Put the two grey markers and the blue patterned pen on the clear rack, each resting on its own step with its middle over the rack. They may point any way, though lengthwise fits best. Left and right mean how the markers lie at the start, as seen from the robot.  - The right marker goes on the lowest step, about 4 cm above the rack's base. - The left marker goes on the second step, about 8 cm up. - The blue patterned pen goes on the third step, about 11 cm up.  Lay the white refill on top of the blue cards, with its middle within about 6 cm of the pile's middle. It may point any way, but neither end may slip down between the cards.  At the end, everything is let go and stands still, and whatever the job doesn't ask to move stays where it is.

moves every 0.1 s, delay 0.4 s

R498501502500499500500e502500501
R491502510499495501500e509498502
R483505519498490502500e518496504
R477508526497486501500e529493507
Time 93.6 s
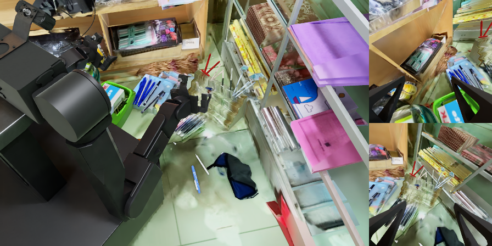C554 R515719442555536576583470453099e464715333 L421723507554539574569530434099e333715424

R473513528495484502500e537489508
R465522526492481503500e542486510
R463530520489479503500e545482511
R465539510485479503500e548477511
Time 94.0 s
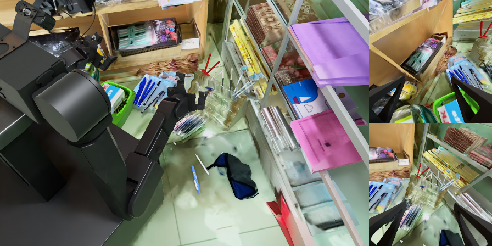C554 R511720446548537580588473460099e468714334 L421723507554539574569530434099e333715424

R470547498482480502500e549473511
R476553485480481501500e548469510
R487559470477484501500e546466509
R499562456474487500500e543464507
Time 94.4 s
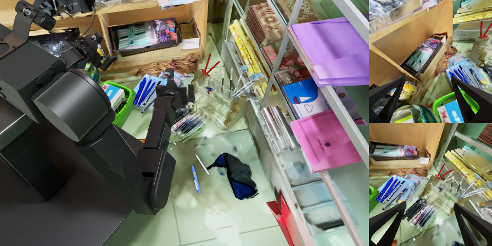C554 R494730457519550585597479490099e485707338 L421723507554539574569530434099e333715424

R512561443473490499500e540462505
R524556433472493498500e536461503
R535551425472496497500e532461500
R542542422474499497500e527463498
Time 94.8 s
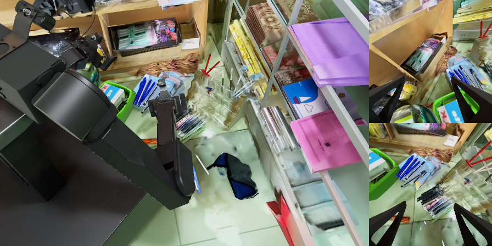C554 R485751448498573569597486518099e503695341 L421723507554539574569530434099e333715424

R545533421476501496500e523465497
R544524423478503496500e519469495
R541516431481503496500e515473495
R535510442485503497500e511478496
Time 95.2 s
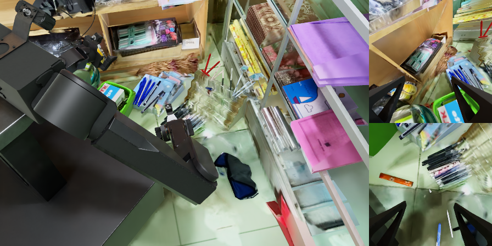C554 R494771421493592538596496527099e515681342 L421723507554539574569530434099e333715424

R528506456489503498500e508484497
R518503473493502498500e504490498
R510501488497500499500e502495499
R504499496
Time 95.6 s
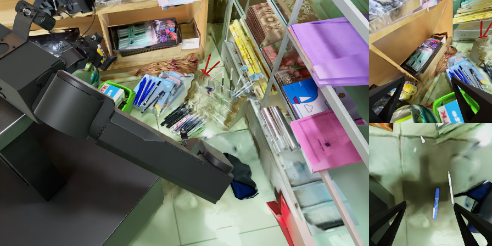C554 R506778397497599516597500523099e521671341 L421723507554539574569530434099e333715424

R505499497
R505499497
R505499497
R504499497
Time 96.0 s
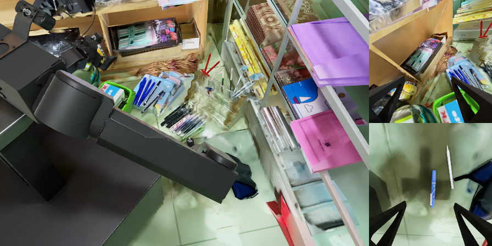C554 R511779388498600508598500520099e523668340 L421723507554539574569530434099e333715424

R504500496
R503500497
R502500497
R501500498
R502500498
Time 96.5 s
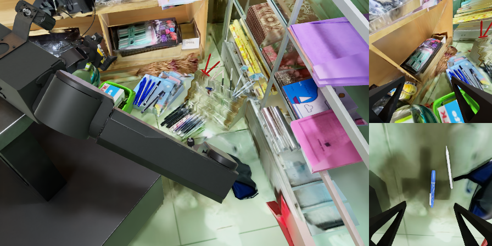C554 R512779388498600508598500520099e523667340 L421723507554539574569530434099e333715424

R501500498
R501500498
R501500498
R501500498
R501500498
R501500498
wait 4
R501507502500500499460
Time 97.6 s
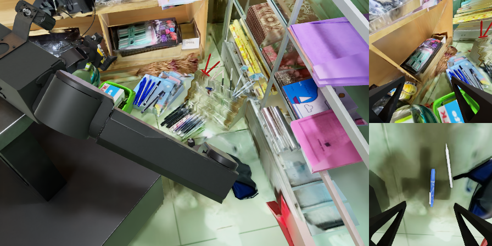C554 R512779387498600508598500520099e523667340 L421723507554539574569530434099e333715424

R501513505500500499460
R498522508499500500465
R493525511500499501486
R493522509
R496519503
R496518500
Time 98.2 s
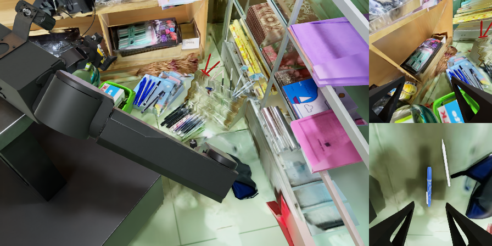C554 R514781387500600507598499519058e523669341 L421723507554539574569530434099e333715424

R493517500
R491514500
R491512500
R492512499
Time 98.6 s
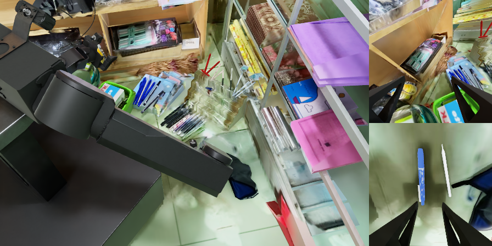C554 R515788391500600508598498520049e521673347 L421723507554539574569530434099e333715424

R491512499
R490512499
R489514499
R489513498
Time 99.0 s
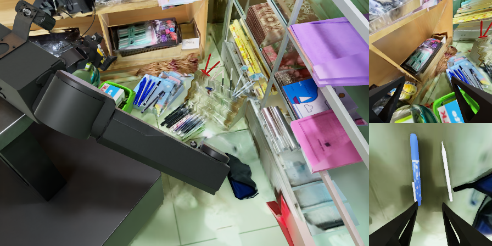C554 R515791391500600508598498519049e519676349 L421723507554539574569530434099e333715424

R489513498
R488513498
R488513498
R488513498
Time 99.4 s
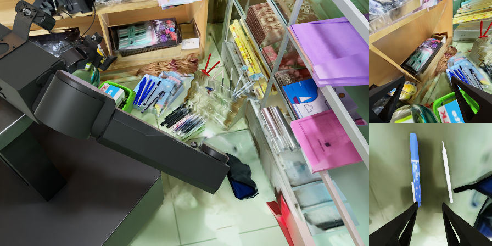C554 R515792392499600509598500520050e519676349 L421723507554539574569530434099e333715424

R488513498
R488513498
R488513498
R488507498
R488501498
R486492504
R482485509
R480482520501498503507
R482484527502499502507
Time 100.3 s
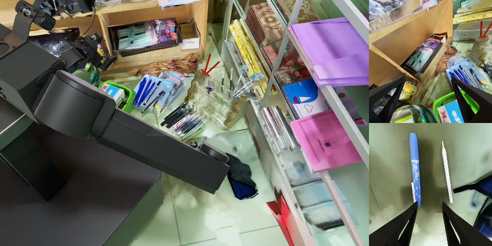C554 R515792392499600508598499520050e519676349 L421723507554539574569530434099e333715424

R485488531504500501505
R482493527503499502500
R481498522502499503500
R484500522503499503500
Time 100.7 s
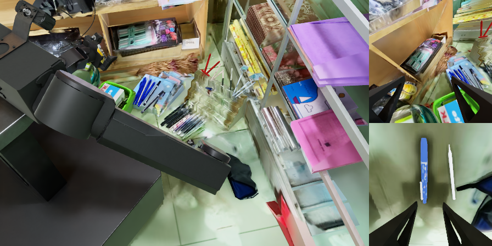C554 R513787393501600504598498520055e520675349 L421723507554539574569530434099e333715424

R487500520503499502500
R489501519
R491501518
R493503517
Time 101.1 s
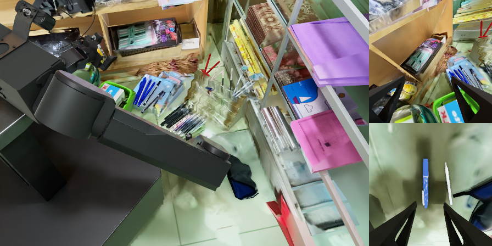C554 R510786399500600505598499521056e520675352 L421723507554539574569530434099e333715424

R494504517
R494506516
R495504513
R496501509
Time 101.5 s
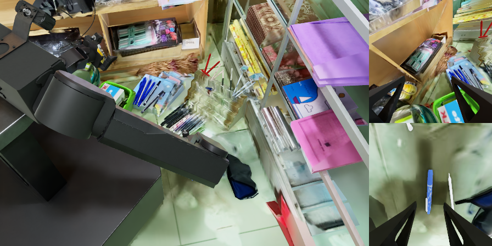C554 R507787402499600506598500522056e519677354 L421723507554539574569530434099e333715424

R497499507
R496499507
R496499507
R496499507
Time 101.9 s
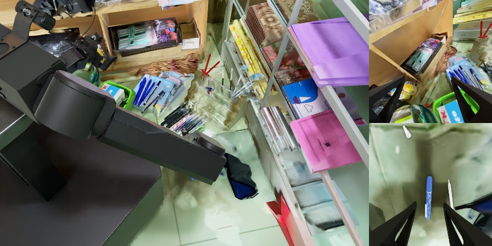C554 R507788405499600506598499522056e518678357 L421723507554539574569530434099e333715424

R496499507
R496499507
R496500506
R496500505
R498500502
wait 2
R499505500500501500494
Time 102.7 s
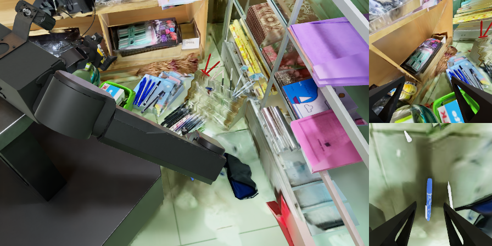C554 R506788406499600507598500521056e518678357 L421723507554539574569530434099e333715424

R498510500500501500494
R497511498
R497511496
R497511493
R496512492
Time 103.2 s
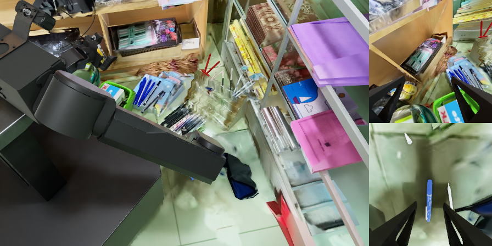C554 R507789407499600508598499521052e518679357 L421723507554539574569530434099e333715424

R495511493
R495511493
R496511493
R496509493
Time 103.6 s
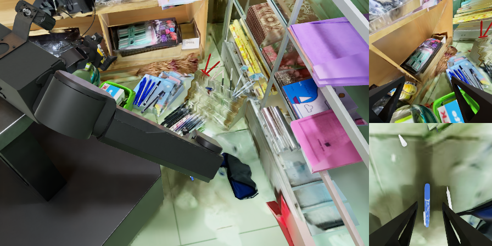C554 R507791408500600509598499520050e516681359 L421723507554539574569530434099e333715424

R495506493
R495505493
R495505494
R495505493
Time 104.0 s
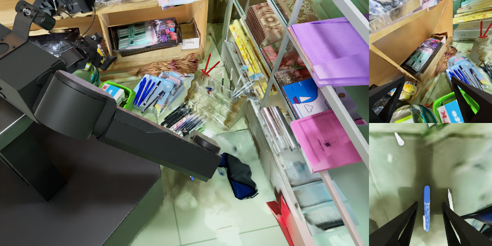C554 R507793409499600509598499519050e515682360 L421723507554539574569530434099e333715424

R495505494
R495504493
R495504494
R495504493
R495504493
R495504494
R495504494
R495504494
R495504494
R495504494
R495504495
R496503496
R496503495
R496503496499500501460
R496503496499500501460
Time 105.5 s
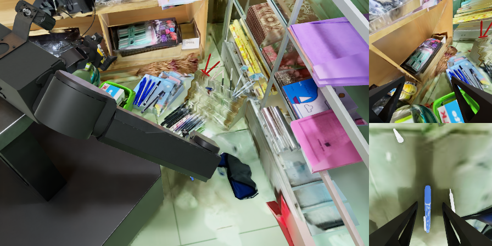C554 R507794408499600508598499519050e515682360 L421723507554539574569530434099e333715424

R500503496499500499470
R501500496499500499490
R500500496
R500500496
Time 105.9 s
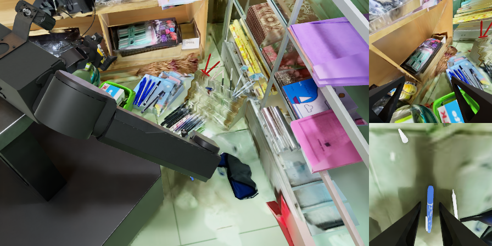C554 R505794408498600508598501520027e515682360 L421723507554539574569530434099e333715424

R500500496
R500496496500500500504
R500491496
R501483501500499499500
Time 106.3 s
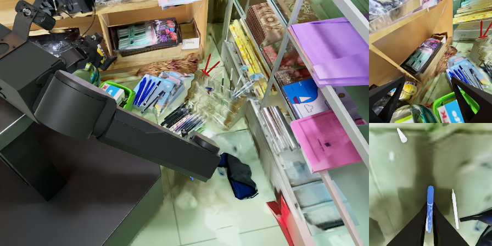C554 R506794408498600508598500520010e515682360 L421723507554539574569530434099e333715424

R503476508502498498500
R504471525505495495500
R508467538507492492500
R506470544508492493500
R504475540507492493500
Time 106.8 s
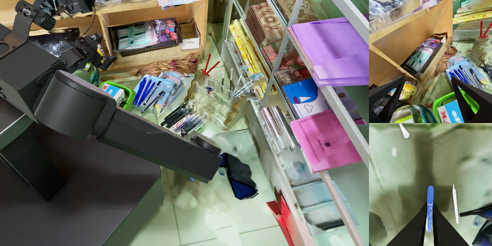C554 R505791406499600506598500520010e517680359 L421723507554539574569530434099e333715424

R501480537506491493500
R496486526504494497500
R498485528505494496500
R501483532505493493500
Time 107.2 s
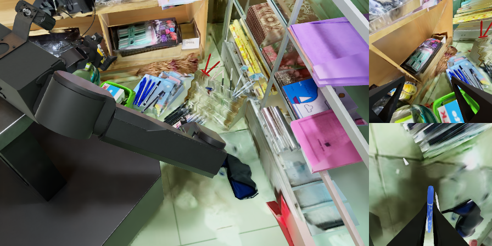C554 R510781419511599514595486529010e519677362 L421723507554539574569530434099e333715424

R501479540506492492500
R498483533506494496500
R499485529505495496500
R502485529504493493500
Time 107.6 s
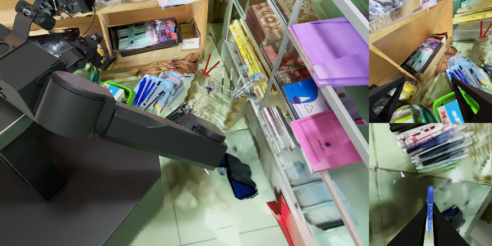C554 R510777427516597518591479535010e519676366 L421723507554539574569530434099e333715424

R501482539506492492500
R501484532505495495500
R506487527504496494500
R509487528504494492500
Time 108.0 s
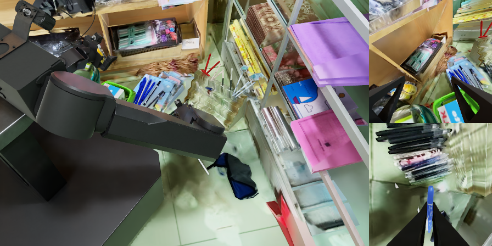C554 R510772440522594526585468542010e518674372 L421723507554539574569530434099e333715424

R508483537505493492500
R505484530505496494500
R506485527504496494500
R507487528504494492500
